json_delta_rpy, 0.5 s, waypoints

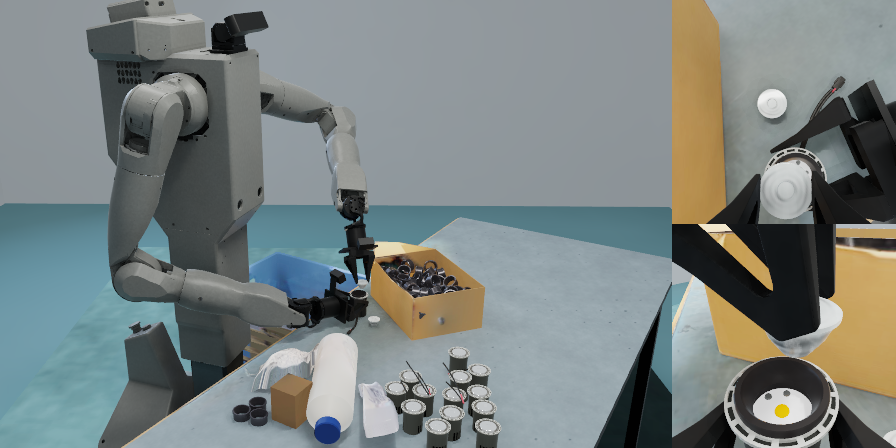R 419 102 44, 55 83 -11, 83 -56 0, 52. L 426 103 114, 29 -43 -85, -83 -56 0, 32. Camera 952 -1598 929, -31 89 -34, 94 33 0

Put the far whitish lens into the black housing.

{"right": {"position": {"x": 0.2, "y": -0.2, "z": 0.0}, "grip": 0.49}, "left": {"position": {"x": 0.9, "y": -0.3, "z": -13.1}, "rotation": {"roll": 0.1, "pitch": -0.1, "yaw": 0.0}, "grip": 0.30}}
